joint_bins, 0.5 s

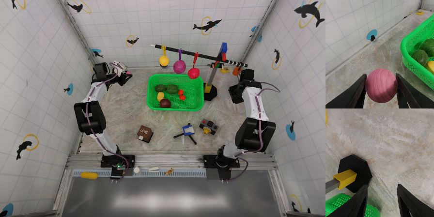R joints -14 87 74 -53 0 60, 347 -393 167, 41 -11 -91, -89 -29 -36, 37. L joints 7 105 81 -13 46 34, 498 249 216, 65 -64 -41, -73 -68 -8, 35. Camera -177 1 945, 50 4 -87, 1 -100 -4

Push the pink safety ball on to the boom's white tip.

128 128 128 128 128 128 96 128 131 132 136 133 135 78
